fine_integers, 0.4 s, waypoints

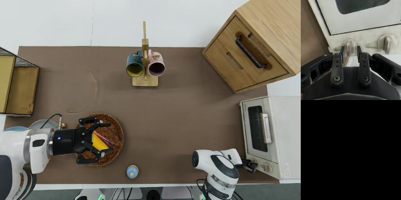R 262 -515 72, -15 -95 -26, -24 -22 94, 31. L 431 145 303, 5 -90 -42, -89 -23 38, 87. Camera 486 14 758, 16 -1 -99, -1 -100 1
26178,-51479,7220,18072,-3347,335,3071,43080,14491,30310,17942,-10720,7463,8746

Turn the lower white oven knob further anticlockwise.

26306,-51676,6729,18001,-3275,444,10,43078,14514,30312,17944,-10723,7458,8715
